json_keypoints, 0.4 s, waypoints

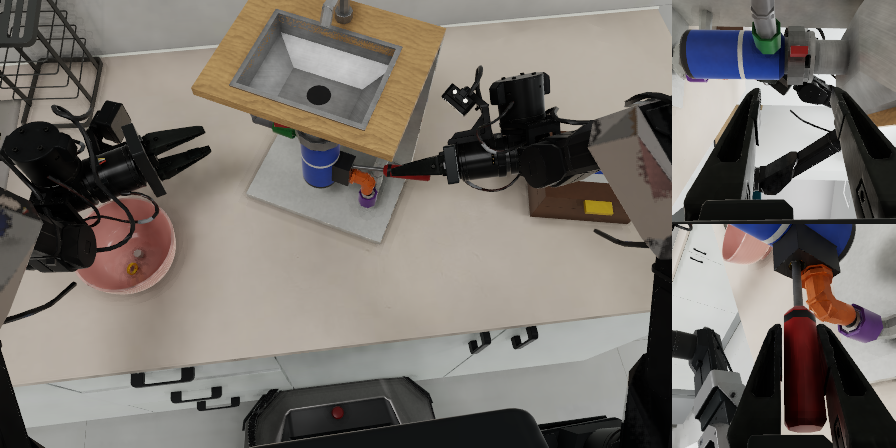R 407 -124 133, 13 94 -30, 51 -32 -80, 18. L 452 150 193, 31 -95 -3, 2 -2 100, 37. Camera 54 20 763, 41 -6 -91, -14 -99 0
{"right": {"points": [391.5, -237.2, 169.5, 397.7, -117.6, 148.6, 417.1, -130.0, 118.3]}, "left": {"points": [414.2, 264.3, 195.9, 452.3, 149.7, 220.8, 451.1, 151.0, 164.2]}}

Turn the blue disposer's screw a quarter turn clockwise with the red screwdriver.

{"right": {"points": [387.3, -242.5, 174.4, 399.1, -126.7, 143.2, 413.5, -134.9, 126.7]}, "left": {"points": [414.2, 264.2, 196.0, 452.4, 149.7, 221.0, 451.2, 151.0, 164.1]}}
